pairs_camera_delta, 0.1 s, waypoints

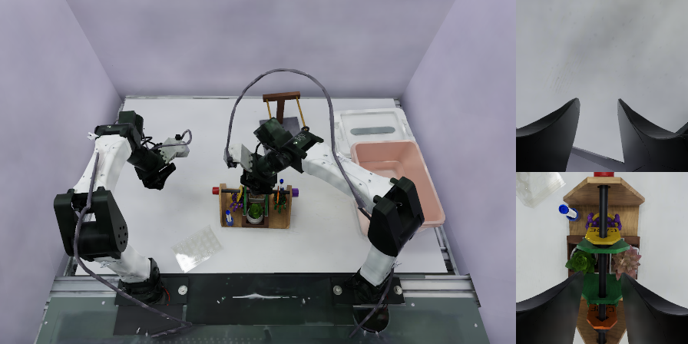R -11 37 900, -62 39 69, 2 -86 51, 43. L -301 24 953, 32 34 88, 49 74 -46, 45. Camera 948, 0 -52 -86

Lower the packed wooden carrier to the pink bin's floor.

R: position x=+0 y=+5 z=+17 rotation rx=-0.2 ry=+0.0 rz=+0.4 grip=-6 | L: position x=+0 y=-1 z=-1 rotation rx=+0.3 ry=+0.0 rz=-0.1 grip=+1
